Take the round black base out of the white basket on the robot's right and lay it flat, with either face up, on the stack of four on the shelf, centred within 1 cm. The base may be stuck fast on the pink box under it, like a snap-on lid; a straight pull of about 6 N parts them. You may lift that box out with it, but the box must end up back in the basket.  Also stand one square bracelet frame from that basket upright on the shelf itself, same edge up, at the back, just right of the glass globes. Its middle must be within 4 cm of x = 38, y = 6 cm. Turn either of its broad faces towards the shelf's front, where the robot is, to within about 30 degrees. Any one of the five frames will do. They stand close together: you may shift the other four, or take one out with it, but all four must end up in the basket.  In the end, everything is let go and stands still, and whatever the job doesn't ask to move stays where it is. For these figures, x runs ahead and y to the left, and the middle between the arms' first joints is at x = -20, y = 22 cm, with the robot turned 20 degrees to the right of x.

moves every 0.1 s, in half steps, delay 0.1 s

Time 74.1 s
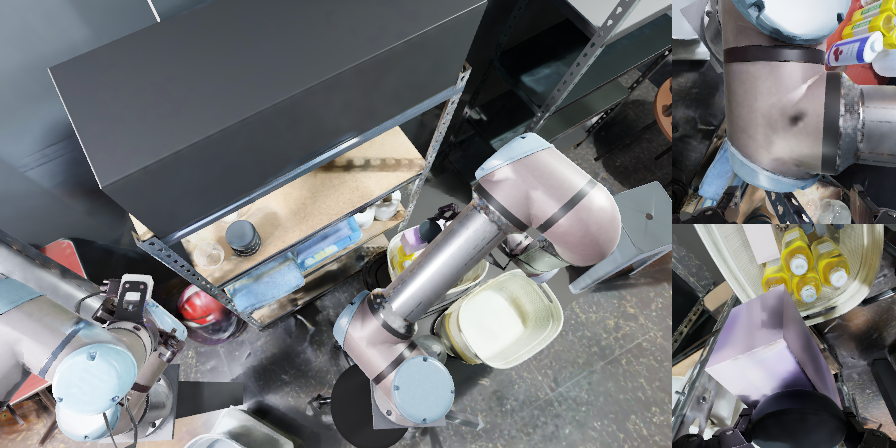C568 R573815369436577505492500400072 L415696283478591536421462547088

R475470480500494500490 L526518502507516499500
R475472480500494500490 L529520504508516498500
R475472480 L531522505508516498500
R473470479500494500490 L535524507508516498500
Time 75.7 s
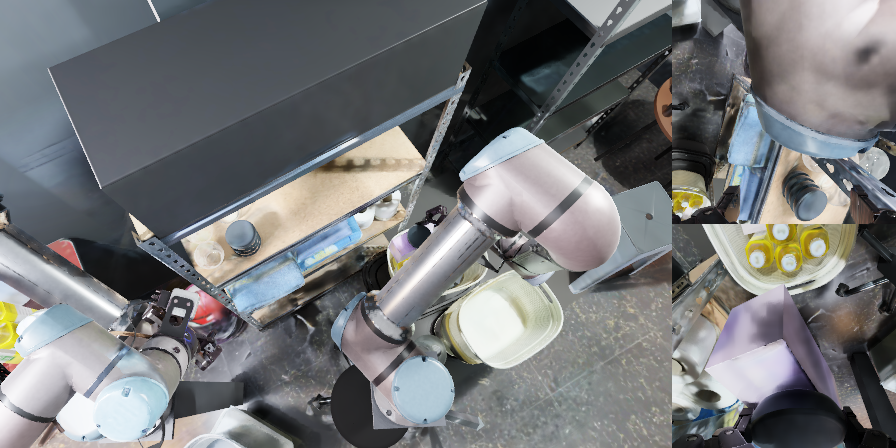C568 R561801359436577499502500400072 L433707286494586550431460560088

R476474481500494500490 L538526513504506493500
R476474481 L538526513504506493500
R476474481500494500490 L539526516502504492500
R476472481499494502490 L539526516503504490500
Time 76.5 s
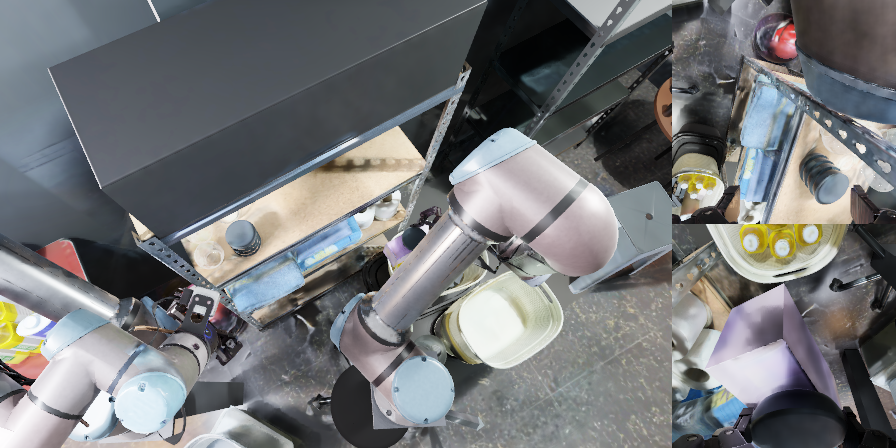C568 R556794355436576496507500400072 L443714290503585552431464563088

R476474481500494500490 L537526515502502492500
R476474481 L537526515502502492500
R476472481500494500490 L539526516500502491500
R475472480500494500490 L539526516500502491500
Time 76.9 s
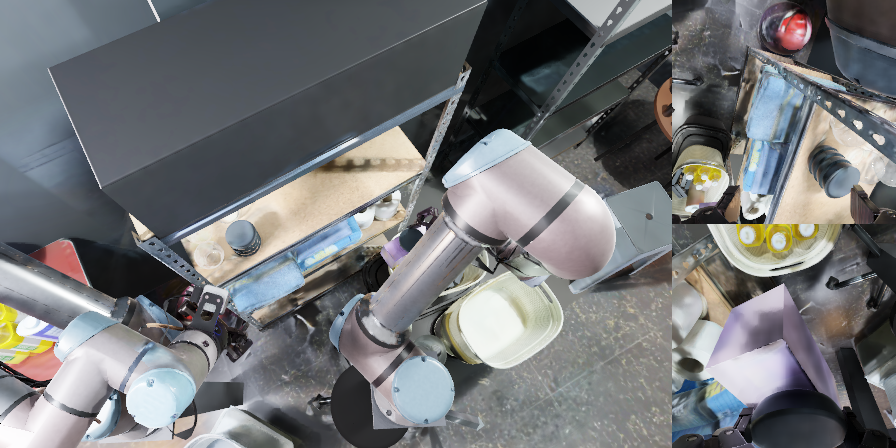C568 R553791353436577494509500400072 L447717292506585553430466563088

R475472480500494500490 L539526516500504491500
R475472478500494500490 L540526519501504489500
R475472478500494500490 L540526519503504490500
R476474481 L536524517502502492500
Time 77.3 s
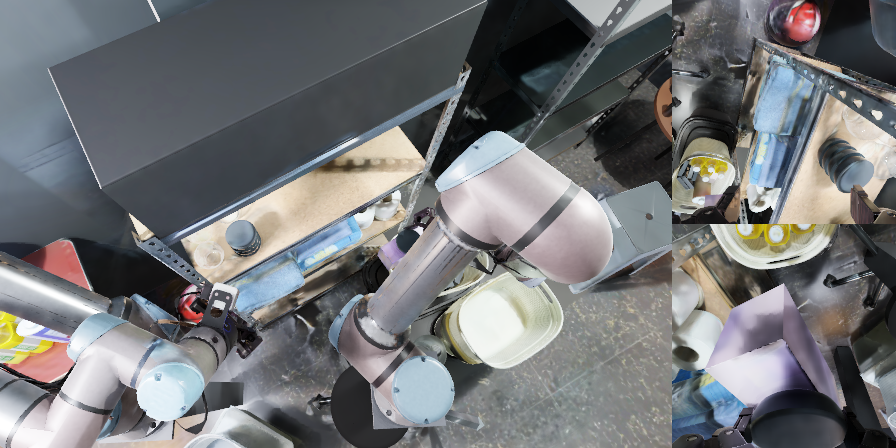C568 R551788351436577493511500401072 L452719293510584553430469564088

R476474481499494502490 L536526517502502492500
R476474481 L537526515502502492500
R476474481499494502490 L539526516500502491500
R475474480500494500490 L539526516501502489500
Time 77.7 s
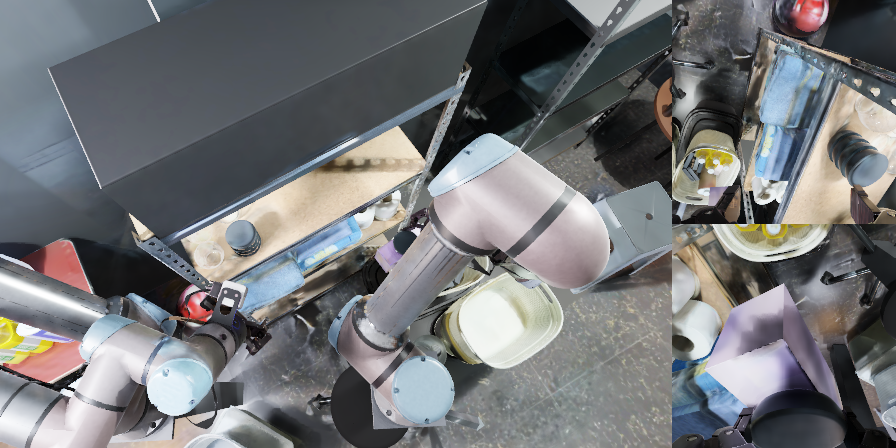C568 R548785348436577492513500401072 L456722295514584553429471564088

R475472480500494500490 L539526516501502489500
R475472480500494500490 L539526516503502490500
R475472480500494500490 L539526516503502490500
R476474481 L536526517502502492500
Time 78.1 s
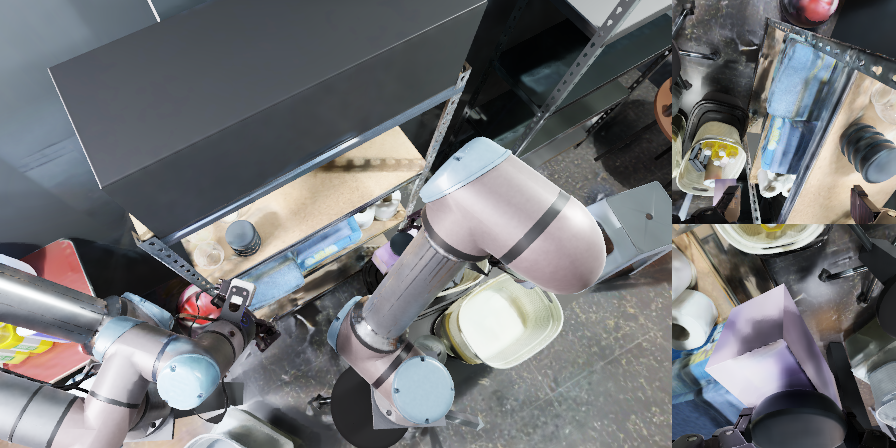C568 R546781346436577490515500401072 L461725297518583553428474565088

R476474481500494500490 L536526517502502492500
R476474481 L536526517500502491500
R477474479500494500490 L538526518500502491500
R475474478500494500490 L538526518500504491500
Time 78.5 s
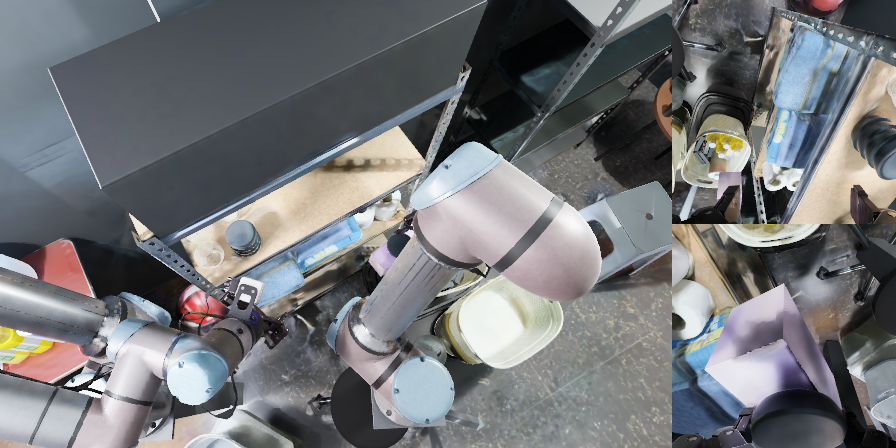C568 R543778344437577489517500402072 L466728299521582554428476565088

R475472478500494500490 L539526516502504492500
R475472480499494502490 L539526516503504490500
R475472480497494501490 L539526516503502490500
R476474481 L536524517502502492500
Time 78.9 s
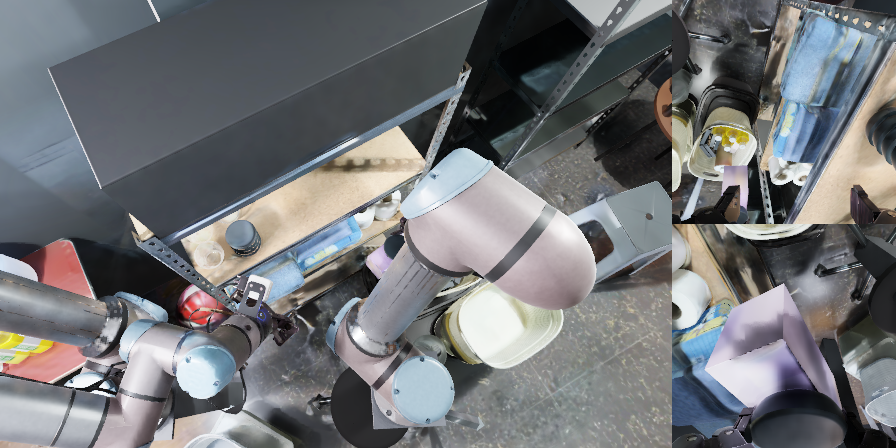C568 R540775342437577488520500402071 L470732301525581554428478566088

R476474481498494499490 L536524517500502491500
R476474481 L536524517500502491500
R476474481500494500490 L536526517500502491500
R475474480 L539526516500502491500
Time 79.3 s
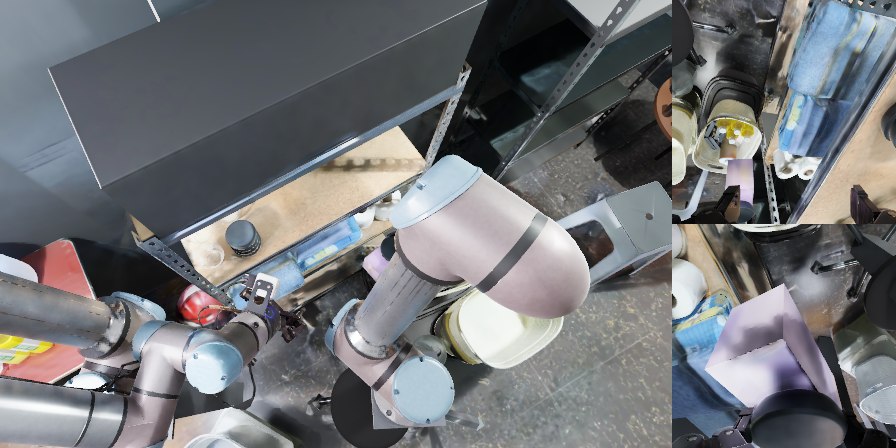C568 R537771339438577486522500402071 L476735303529579554428481567088

R475474478500494500490 L539528516500502491500
R475472478500494500490 L539528516501502489500
R475472478500494500490 L539528516503502490500
R476474481 L535526514502502492500
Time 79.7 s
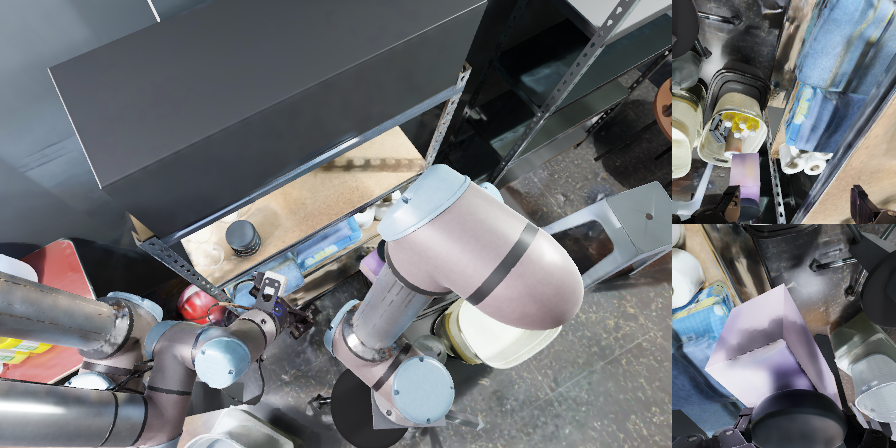C568 R535768337438577485524500403071 L480737304532578554428483567088

R476474481499494502490 L536524517502502492500
R476474481 L536524517502502492500
R476474481499494502490 L539524516501502489500
R476474481500494500490 L539524516501504489500
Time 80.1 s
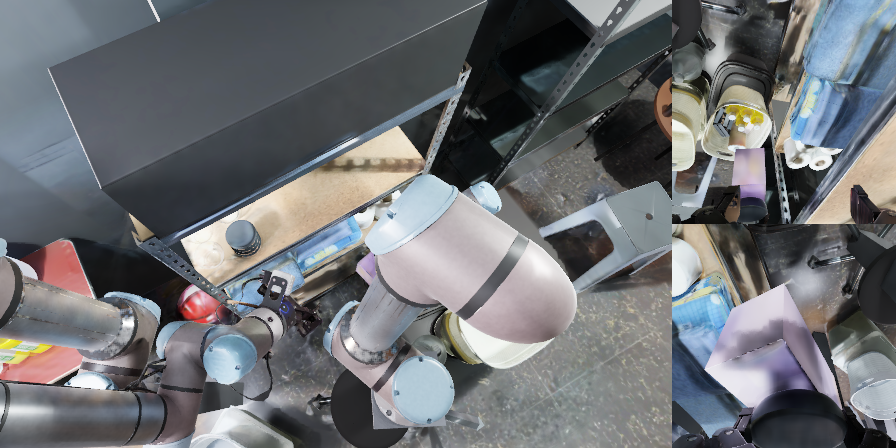C568 R532765335438577483526500403071 L485741306536576554428486568088

R477474479500494500490 L539526516501504489500
R477474479500494500490 L539526516501504489500
R475474478500494500490 L541526517500502491500
R476474481 L537524515500502491500
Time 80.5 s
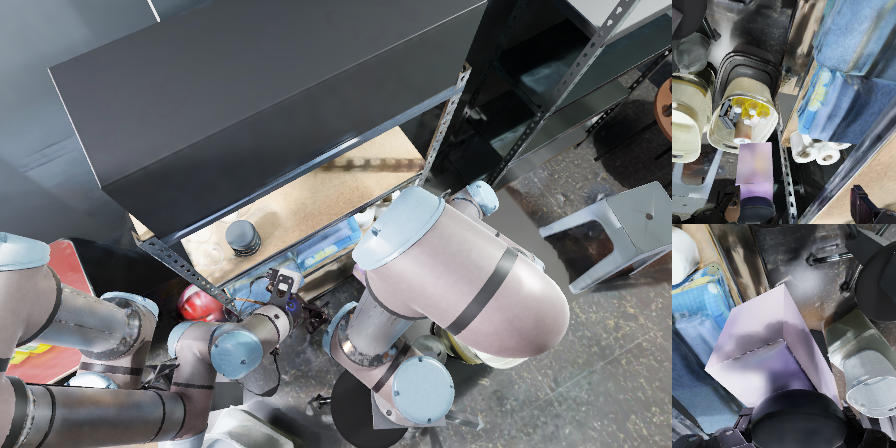C568 R530762333438577482528500404071 L489744308539574554428488569088

R481480485 L537524515500502491500
R488488489 L538524513500502491500
R492494494 L540526514502502492500
R496498495 L540526514502502492500
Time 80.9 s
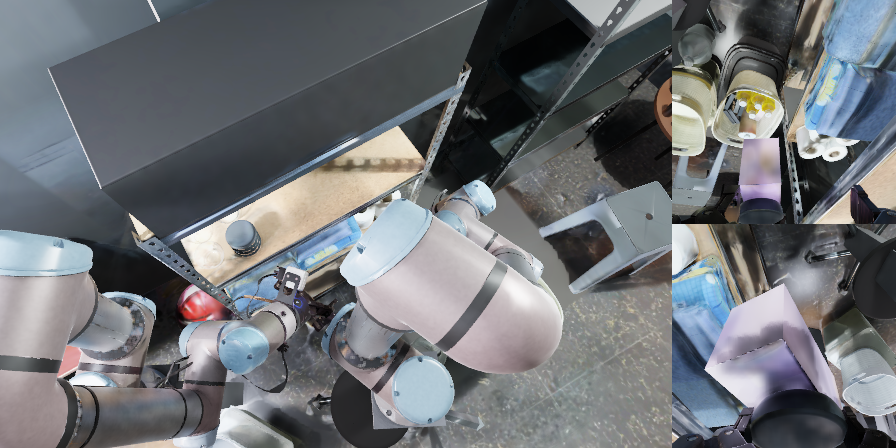C568 R528759331439577481530500405071 L494747310543573554429491569088

R497498496 L541526517503502490500
L541526517501502489500
L541526517501502489500
L537524515500502491500
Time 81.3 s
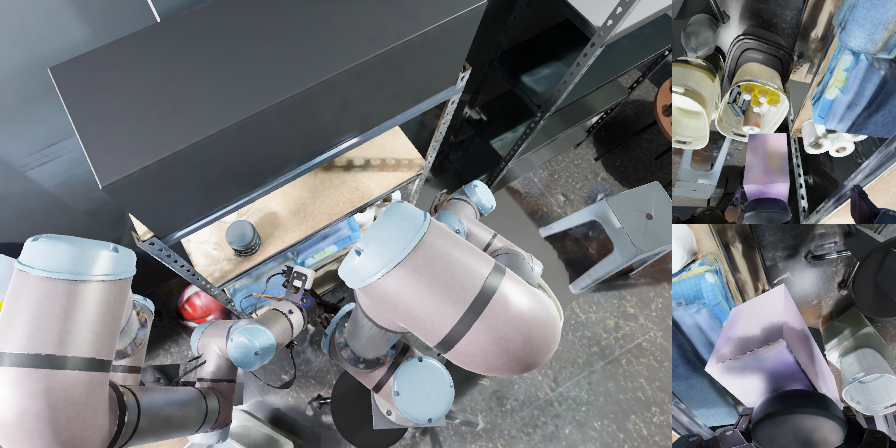C568 R528759331439577481530500405071 L498750312546571554429493570088

L535524514500502491500
L532522512502502492500
L530520511501502494500
L528518511501502494500
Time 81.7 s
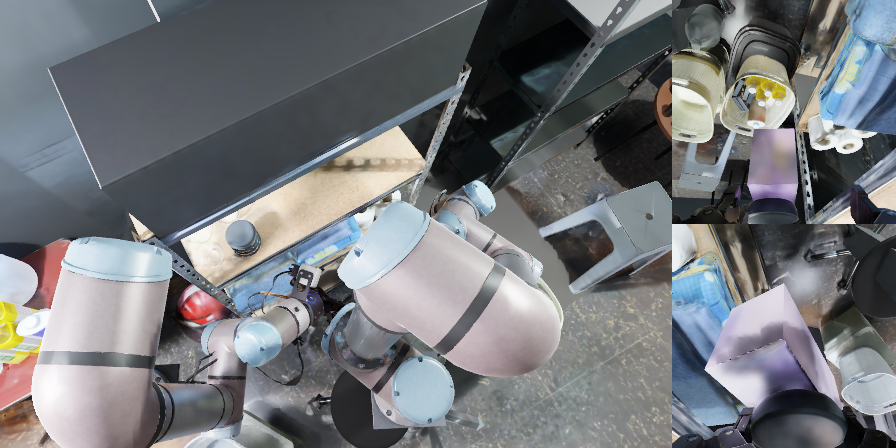C568 R527759331439577481530500405071 L503753314549568554429496570088

L524516510501502494500
L522514509
L520512509
L519512508500502496500
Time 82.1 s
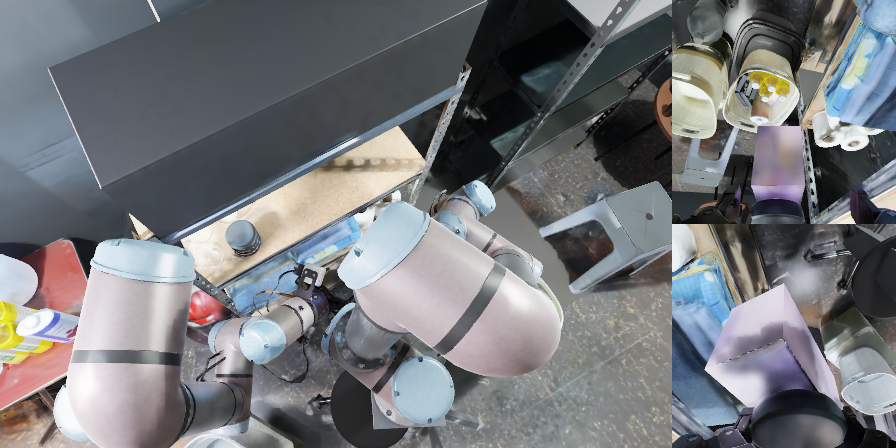C568 R527759331439577481530500405071 L506755315551567554430497571088

L517510507
L515510506
L513510505
L513508505500502496500
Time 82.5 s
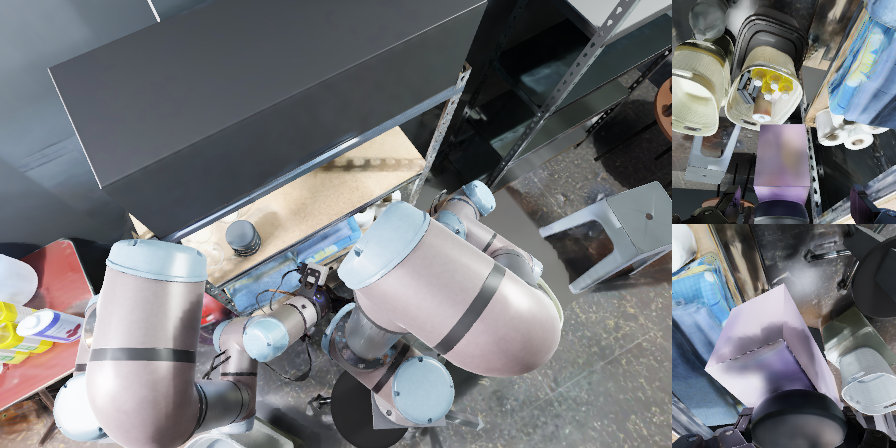C568 R527759331439577481530500405071 L508756315552566553430498571088

L511508506
L509506505
L509506505
L507506504
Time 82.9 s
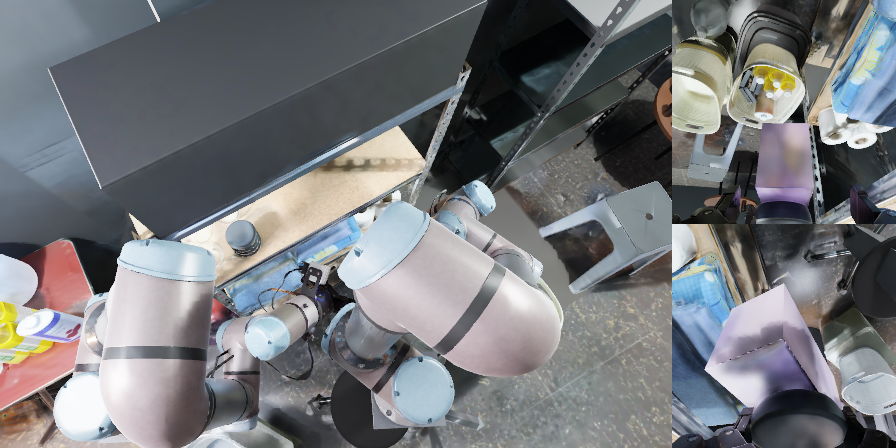C568 R527759331439577481530500405071 L509756316554566553430499572088

L507506504
L507506504
L507504504
L508504502501500498500
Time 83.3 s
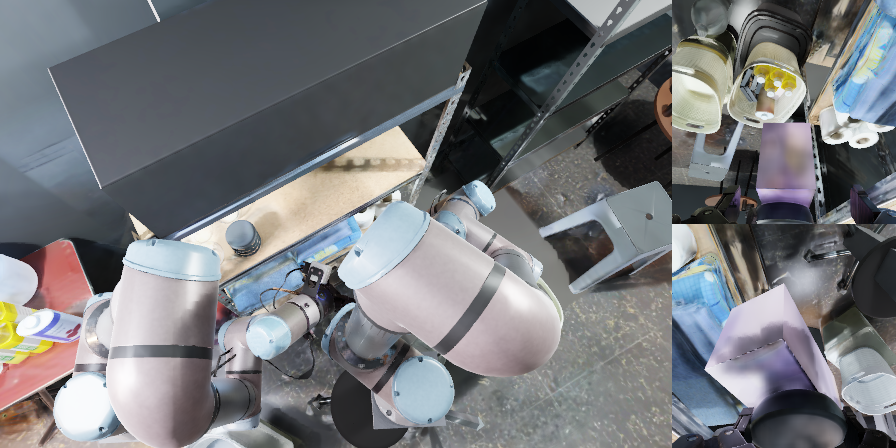C568 R527759331439577481530500405071 L510757316554565553431499572088

L508504502
L508504502
L507504504
L507504504
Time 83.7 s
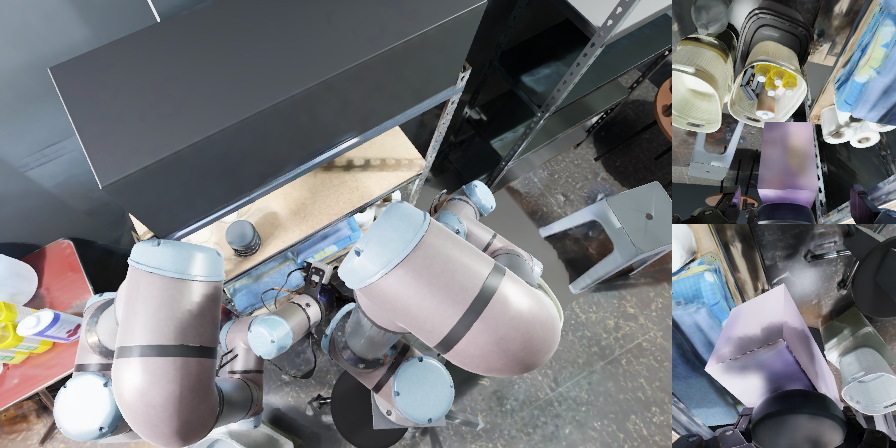C568 R527759331439577481530500405071 L511758316554565553431499572088

L505504503501500498500
L504504502
L504502502
hold
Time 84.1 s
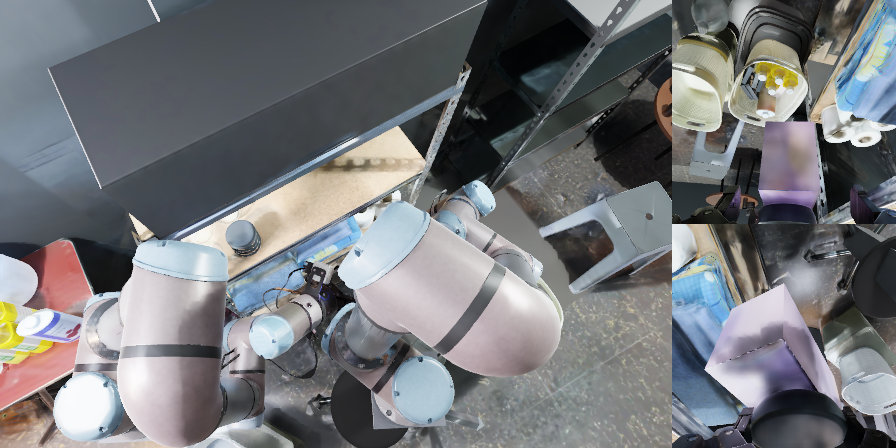C568 R527759331439577481530500405071 L511758317555565553431500572088

hold
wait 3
L505508507
L513516514
L520524517
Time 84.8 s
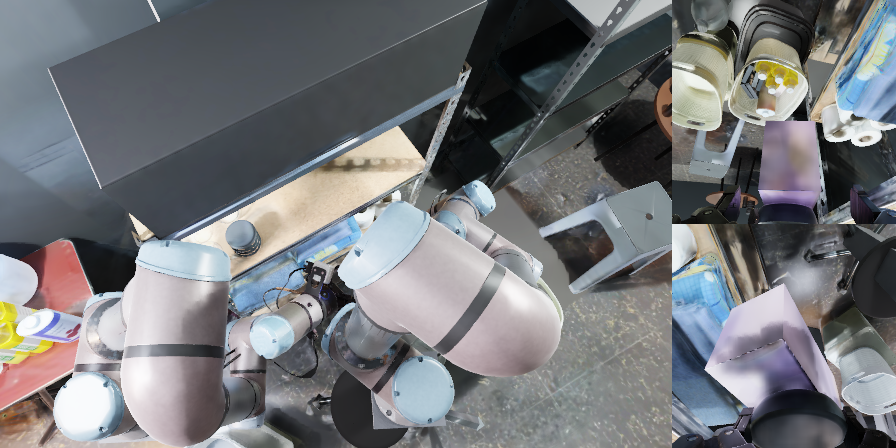C568 R527759331439577481530500405071 L512758317555564554430499572088

L525528520
L524526519
L525528520
L525528522
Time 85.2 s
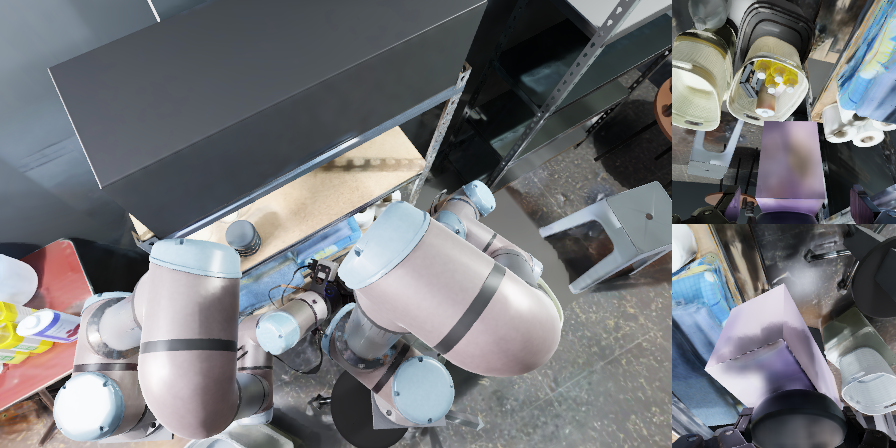C568 R527759331439577481530500405071 L515762320555564554430499572088

L526530523
L528530524
L525528520
L524526519
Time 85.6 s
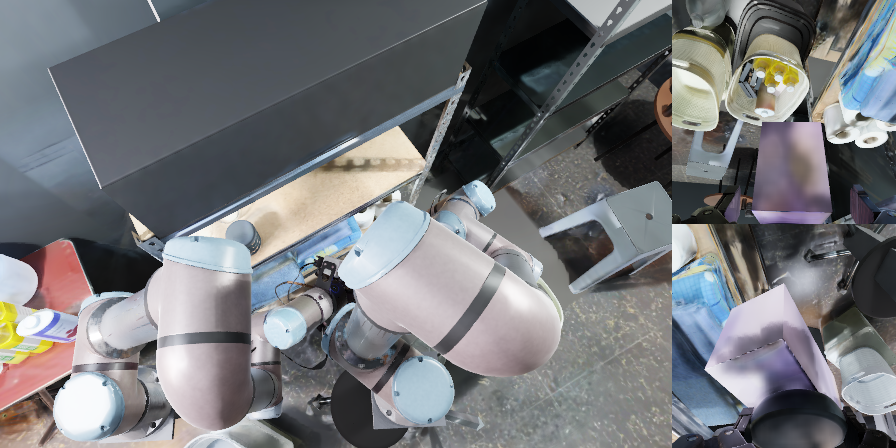C568 R527759331439577481530500405071 L518765323555564554430499572088

L522526518
L520522517
L519520515
L516516513
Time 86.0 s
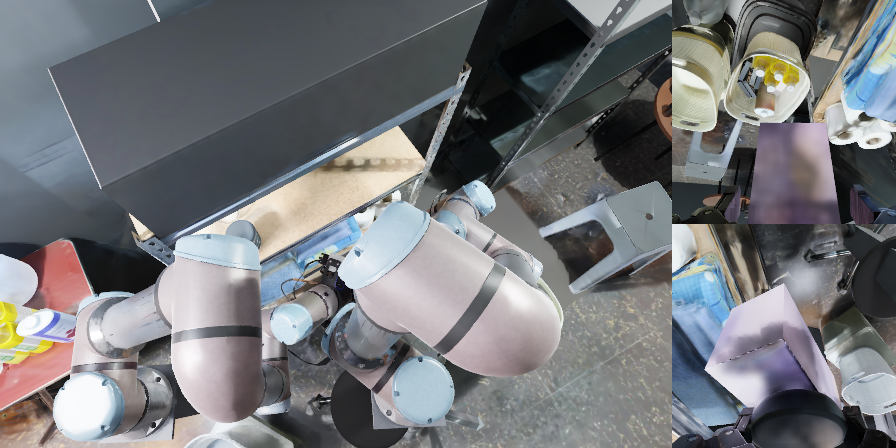C568 R527759331439577481530500405071 L520768325555564554430499572088

L513514509
L510512507
L507510504
L504506502498500499460
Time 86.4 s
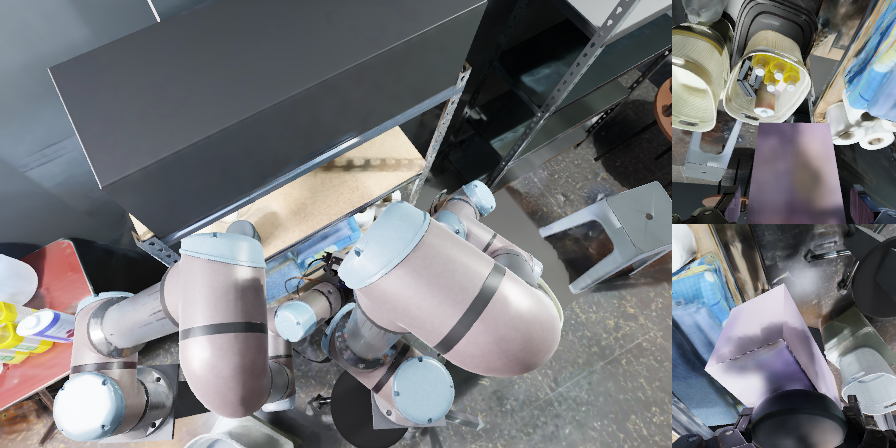C568 R527759331439577481530500405071 L522770326555564554430499572088

L502504501498500499460
L502502501498500499460
hold
L501500498500500500460
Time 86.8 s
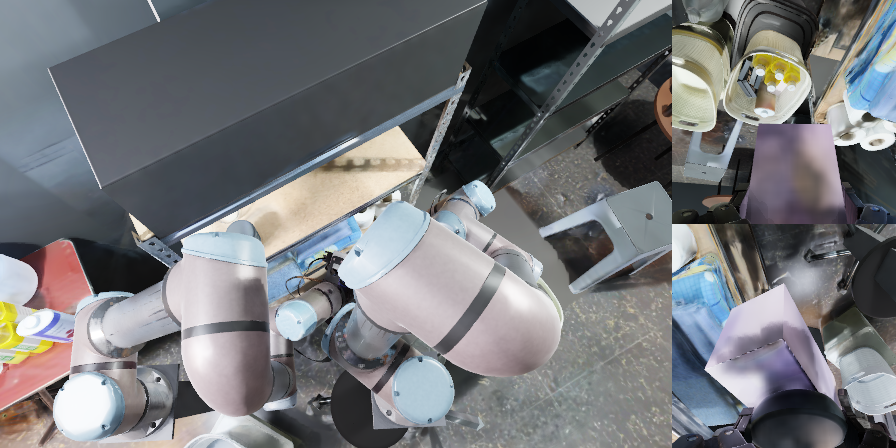C568 R527759331439577481530500405071 L522770327555564553431500572058

L501500498500500500460
L501500498500500500460
L501500498500500500460
L501500498500500500460
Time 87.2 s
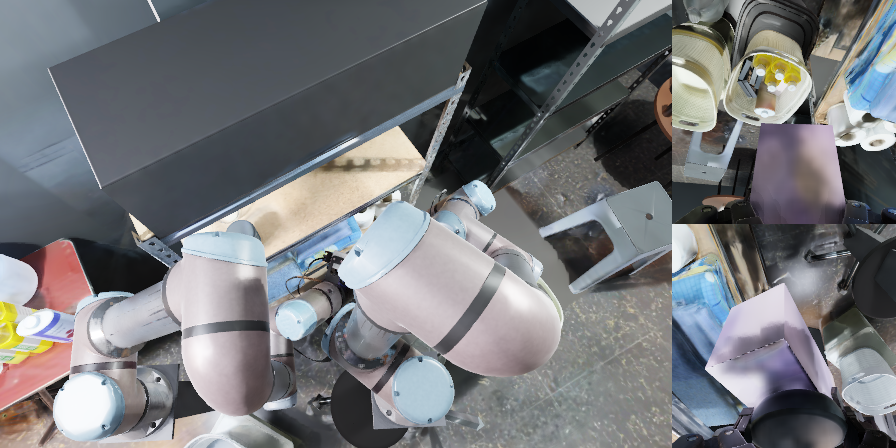C568 R528759331439577481530500405071 L522770327555564553430500572056

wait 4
R498496499
R498492499
R498486499
R498482499
R500482500
R500482500
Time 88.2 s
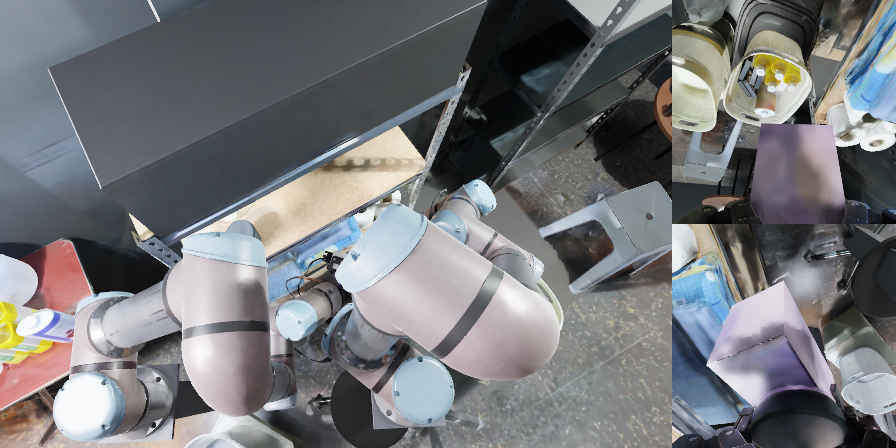C568 R527757331439577481530500405071 L522770326555564553430500572056

R500482500
R500482500
R500482500
R500484500
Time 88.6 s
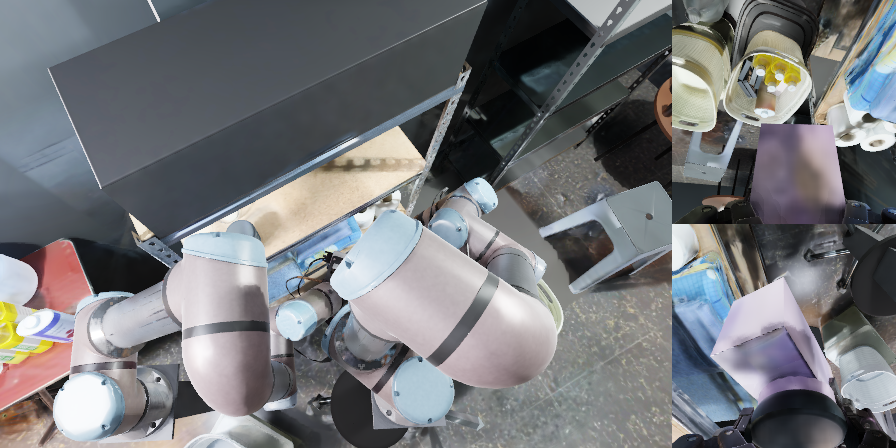C568 R528756331439577481530500405072 L522770326555564553430500572056

R499486502
R499488502
R499488502
R499490502
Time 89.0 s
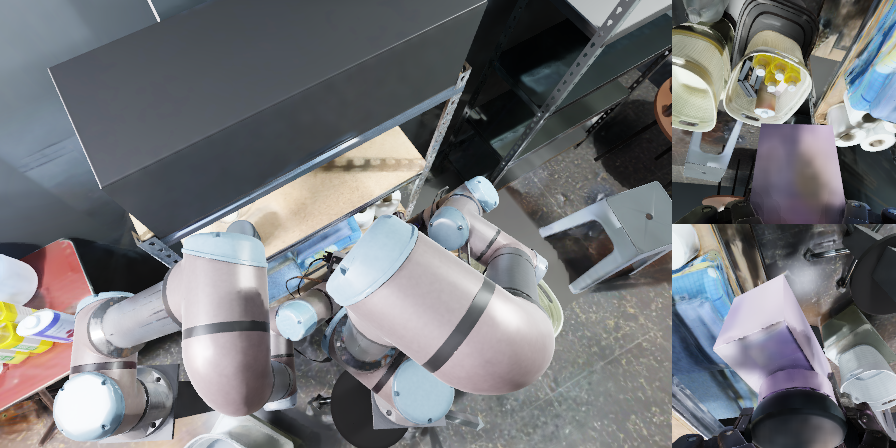C568 R527754331439576481530500405072 L522770326555564553430500572056

R499490502
R501490503
R501490503
R502490501
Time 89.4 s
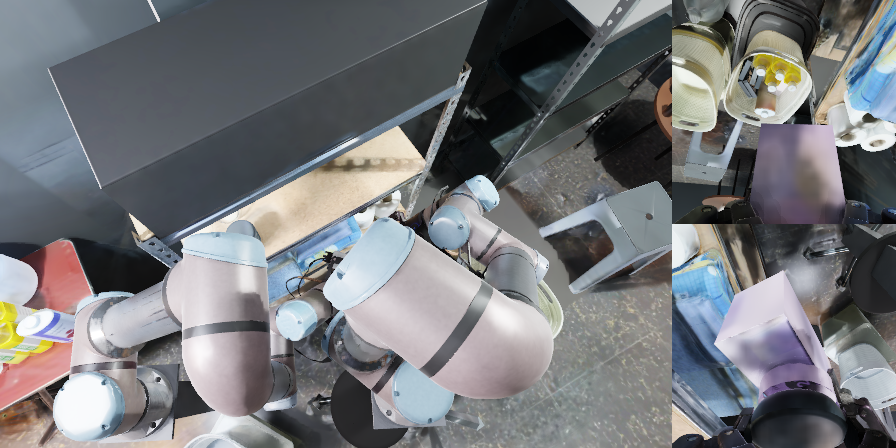C568 R527753331438576481530500405072 L522770326555564553430500572056

R502490501
R502490501
R501492503
R503492504
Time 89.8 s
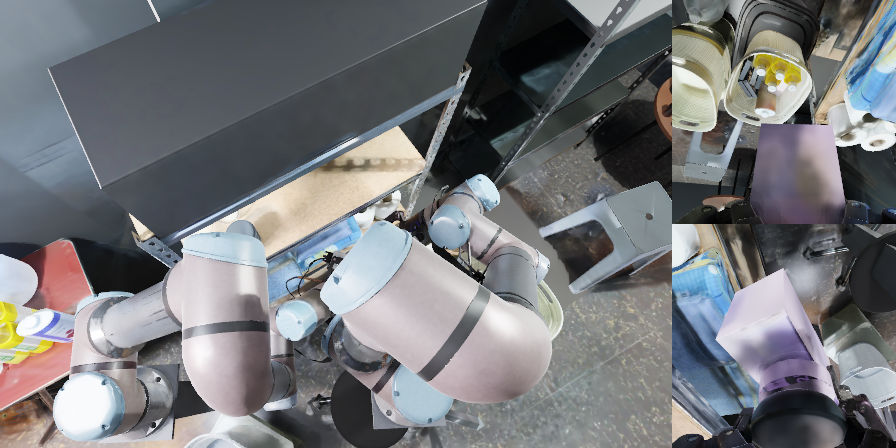C568 R527752330438576481530500405072 L522770326555564553430500572056

R503492504
R503492504
R501494503
R501496503
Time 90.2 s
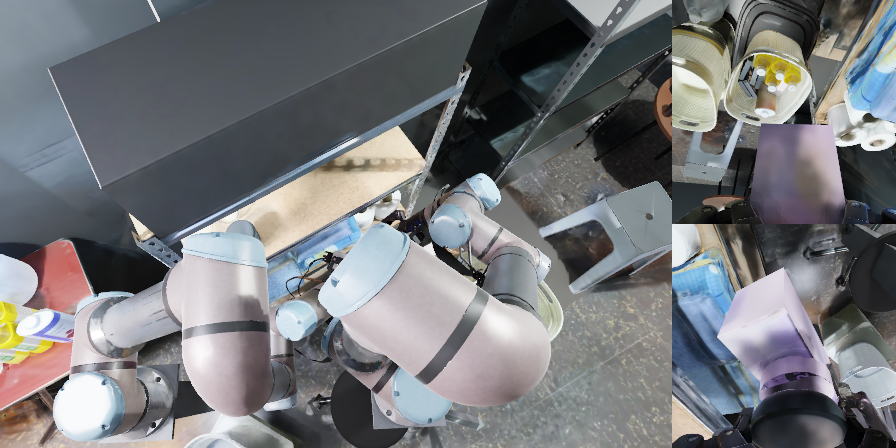C568 R527751331438576481530500405072 L522770326555564553430500572056

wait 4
R494492508500504500490
R485486515500510500490
R478482520500514500490
R472478523500518500490
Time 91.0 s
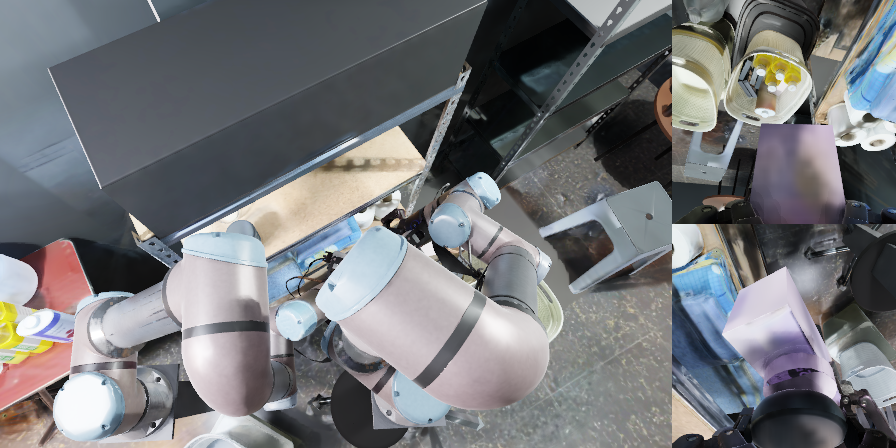C568 R526749332438577482528500404072 L522770326555564553430500572056

R468476526500520500490
R468476526500520500490
R466476525500520500490
R466476525500520500490
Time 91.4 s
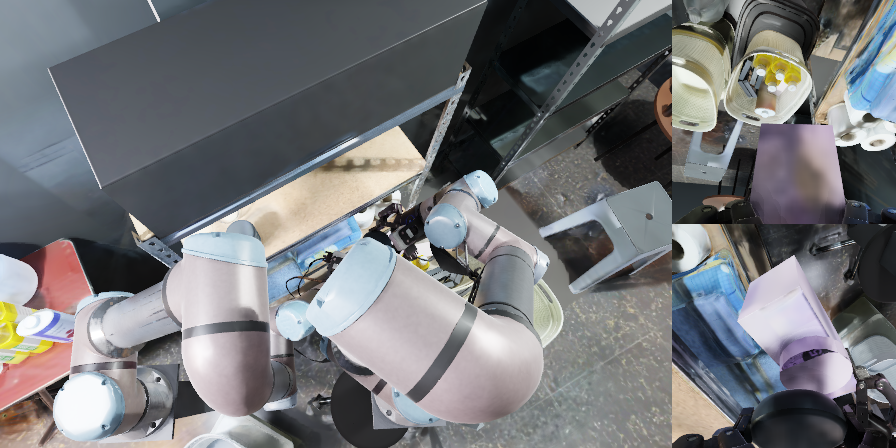C568 R523746335437577488520500402072 L522770326555564553430500572056

R466476525500522500490
R465476527499522502490
R465476527499522502490
R466478525499522502490
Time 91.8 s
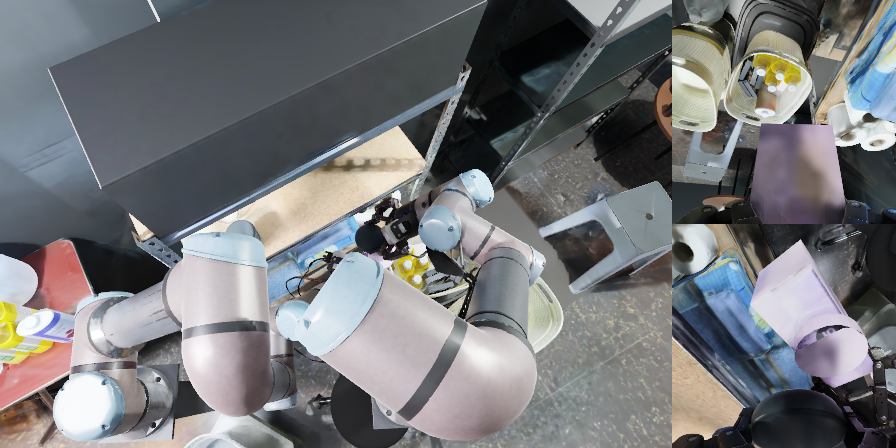C568 R519744338436577493512500401072 L522770326555564553430500572056

R465478524500520500490
R465478524500520500490
R463478523500520500490
R461480522500520500490
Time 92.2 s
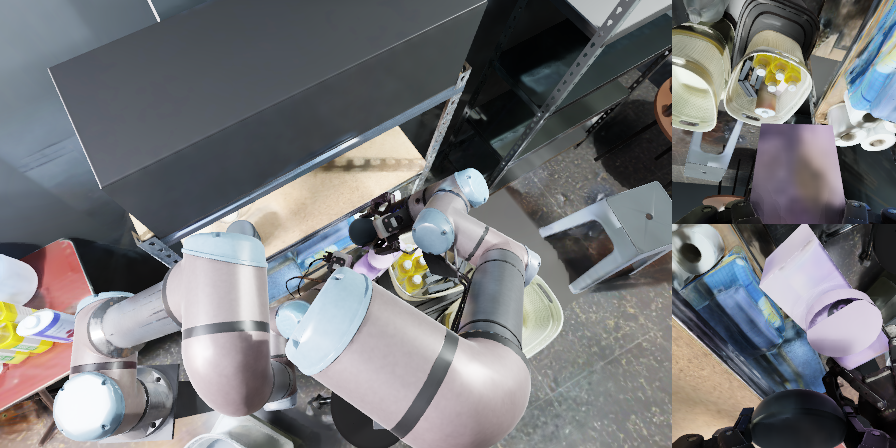C568 R515741342436577498503500400072 L522770326555564553430500572056

R461480522500520500490
R461480522499520502490
R467484519499518502490
R466484516499516502490
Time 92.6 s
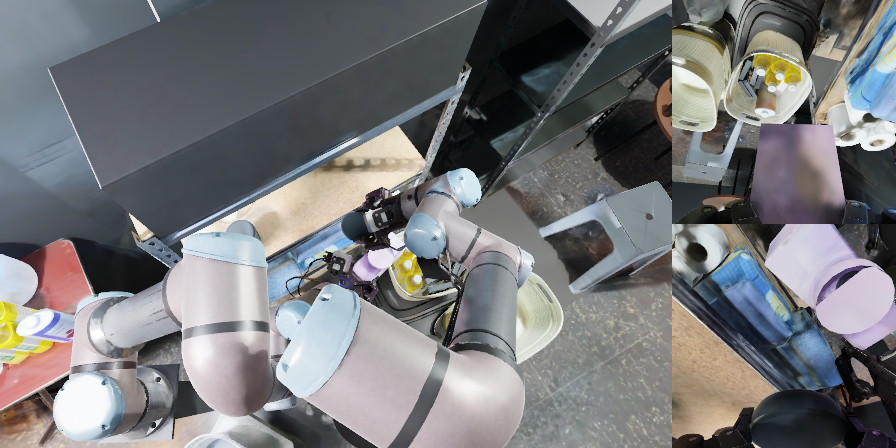C568 R511738345436577504495501400072 L522770326555564553430500572056

R463486514498516499490
R460486515498516499490
R457488513498516499490
R456488515500516500490
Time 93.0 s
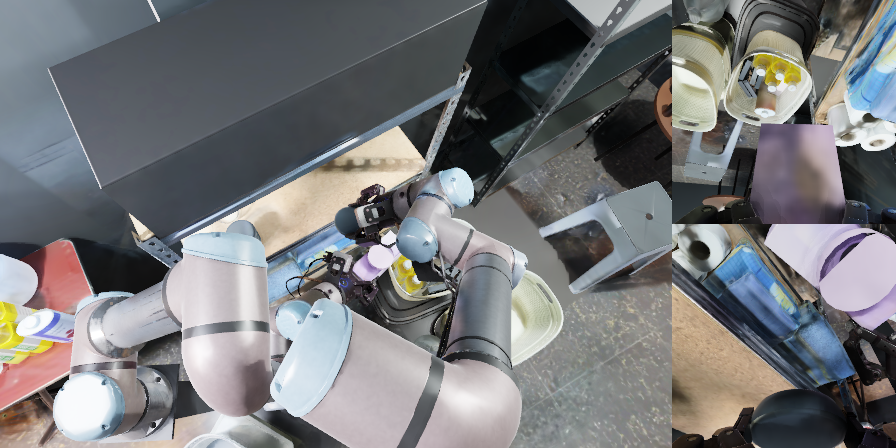C568 R507736347436577508488500401071 L522770326555564553430500572056

R454488514500516500490
R454486514500516500490
R460488511499514502490
R460490508499514502490
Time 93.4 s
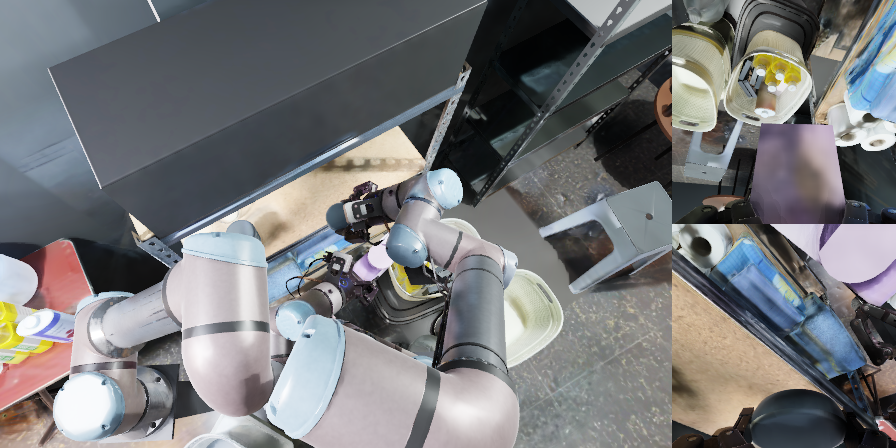C568 R501734349437577513481500402071 L522770326555564553430500572056

R459494505499512502490
R456494506500512500490
R454496505500512500490
R452496504500512500490
